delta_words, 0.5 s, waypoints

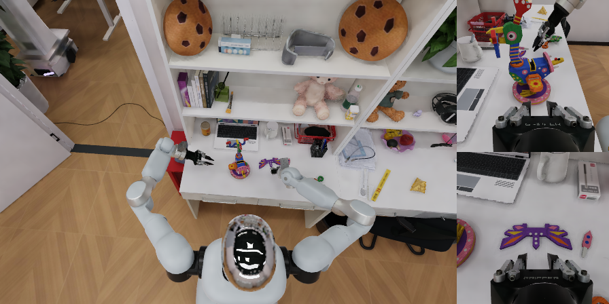R 275 1381 671, -9 82 57, 99 1 15, 35. L -107 1300 671, 83 55 -2, -1 -1 -100, 28. Camera 1442, -1 87 49, 100 1 0

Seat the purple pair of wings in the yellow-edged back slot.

R left 8 down 51 away 46 cw 1 tipright 1 open 1 L down 1 open 1
